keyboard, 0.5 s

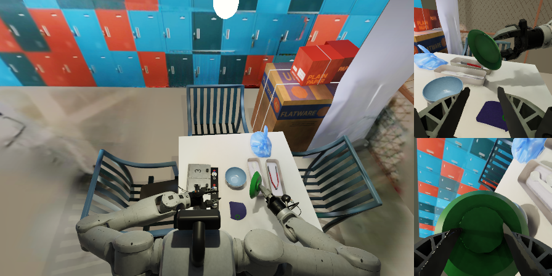R 310 1028 490, -46 19 87, 39 92 0, 61. L 79 1018 444, 91 29 31, 33 -4 -94, 42. Camera 1219, 2 78 62, 100 -2 0

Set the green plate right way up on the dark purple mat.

R> a25 r12 w23 i5 e1 j13 x40 L> d42 r12 w16 i1 e1 l4 z6
